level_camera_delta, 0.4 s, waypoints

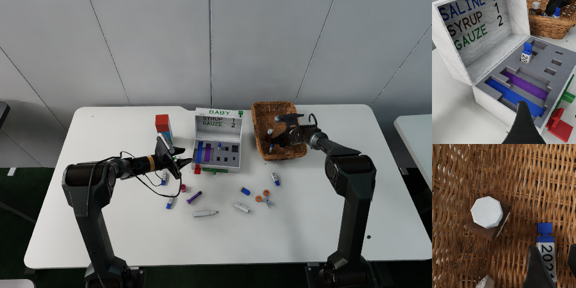R 293 914 621, -8 88 47, 99 -1 17, 29. L -105 848 504, 78 41 46, 51 -1 -86, 45. Camera 963, 1 84 55, 100 -1 0

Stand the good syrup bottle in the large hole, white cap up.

R482454485494506509499 L500494508500475489501
